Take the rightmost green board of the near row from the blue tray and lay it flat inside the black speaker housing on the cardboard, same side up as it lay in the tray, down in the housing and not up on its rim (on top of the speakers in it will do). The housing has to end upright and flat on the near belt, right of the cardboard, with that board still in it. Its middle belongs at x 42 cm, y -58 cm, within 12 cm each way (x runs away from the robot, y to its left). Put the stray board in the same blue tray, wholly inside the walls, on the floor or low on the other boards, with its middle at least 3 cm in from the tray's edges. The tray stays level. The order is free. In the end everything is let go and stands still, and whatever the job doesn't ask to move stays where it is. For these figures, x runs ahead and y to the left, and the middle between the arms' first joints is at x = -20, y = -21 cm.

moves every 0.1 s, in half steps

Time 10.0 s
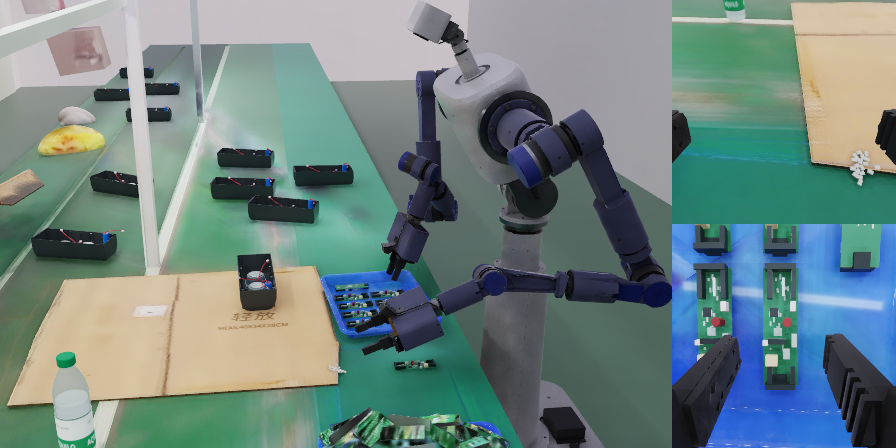C519 R539698705467594492479501598037e584677781 L514680587408538488487500599082e668659608

R487544493
R481554492
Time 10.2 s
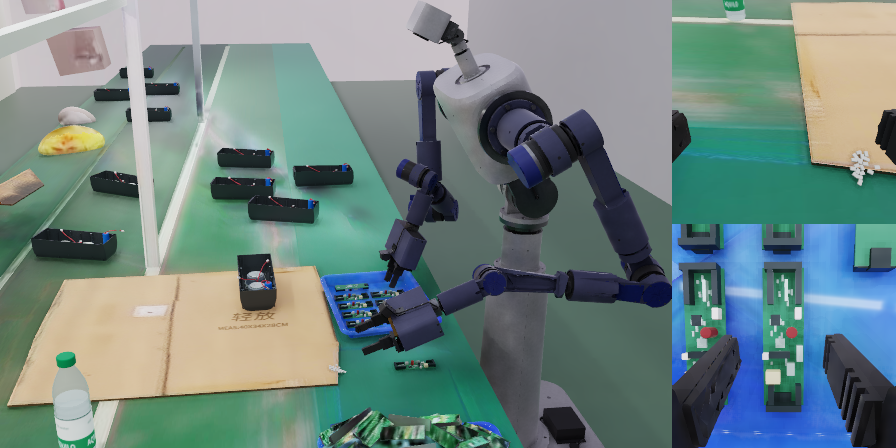C519 R538703703467594493479500598037e585677782 L514680587408538488487500599082e668659608

R488542497
R498528500
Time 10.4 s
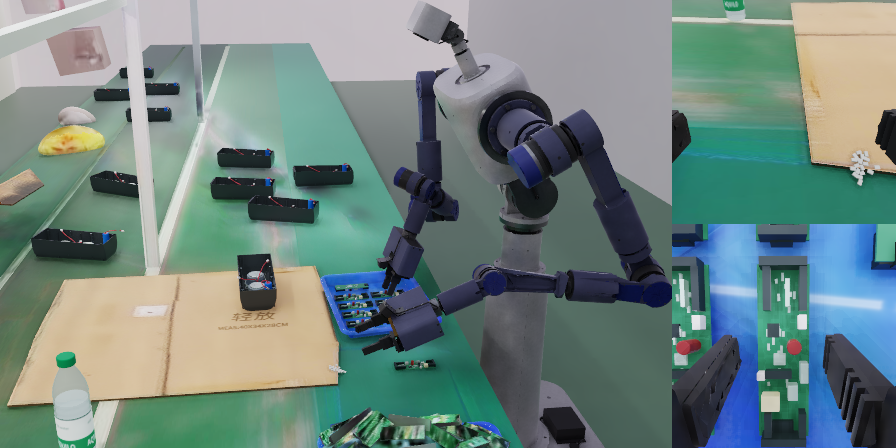C519 R537707703467594493479500598037e585678783 L514680587408538488487500599082e668659608

R502514500
hold
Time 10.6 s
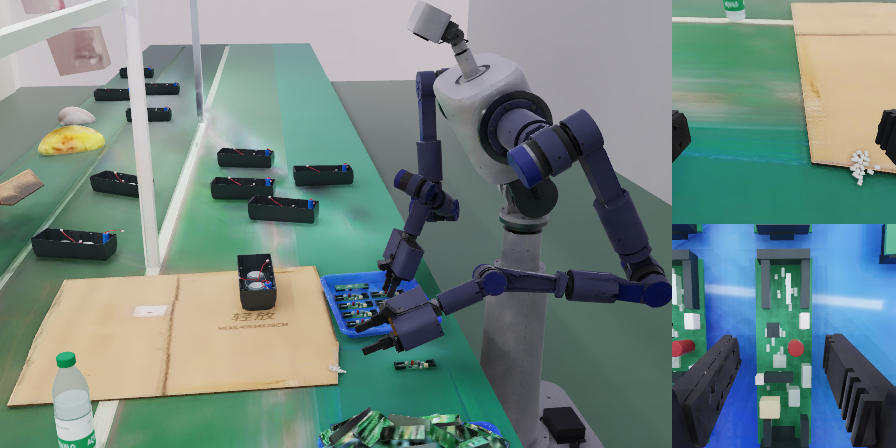C519 R537708703467594493479500598037e586678783 L514680587408538488487500599082e668659608

hold
hold
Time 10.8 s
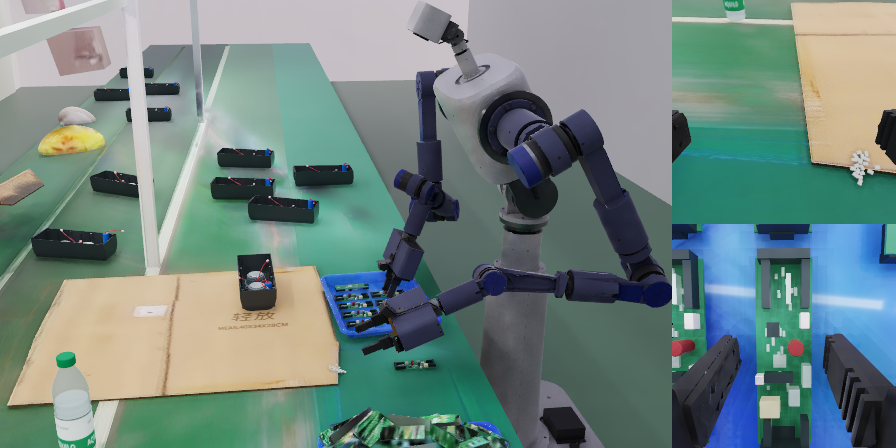C519 R537708703467594493479500598037e586678783 L514680587408538488487500599082e668659608

R500500500500502500477
R500500500500500500477
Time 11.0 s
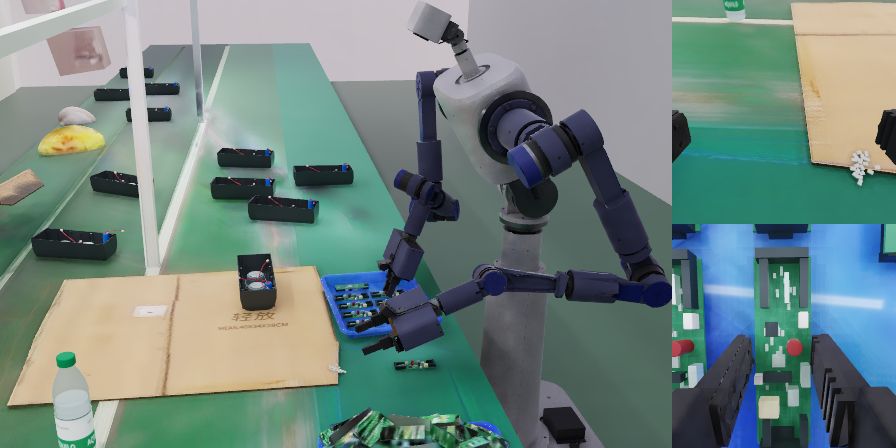C519 R537708703467594493480500598026e586678783 L514680587408538488487500599082e668659608

R500500500500500500489
R500500500500500500490
